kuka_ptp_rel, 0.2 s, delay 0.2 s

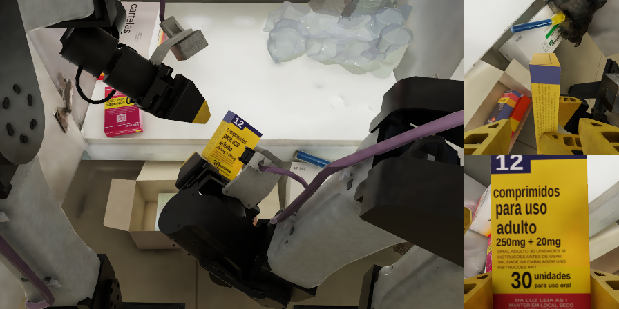R joints 70 90 15 38 55 77, 221 37 219, 93 16 -34, -12 -73 -67, 60. L joints 2 99 70 -72 49 50, 276 67 291, -9 -76 -65, -65 -45 61, 50. Camera -89 3 711, 57 2 -82, 2 -100 -1

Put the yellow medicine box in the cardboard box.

R: PTP_REL {A1 0.00, A2 0.00, A3 0.00, A4 0.00, A5 0.00, A6 -0.07}
R: GRIP(56.9)
L: PTP_REL {A1 -2.03, A2 -0.33, A3 -1.93, A4 3.86, A5 0.27, A6 -2.95}
L: GRIP(49.3)
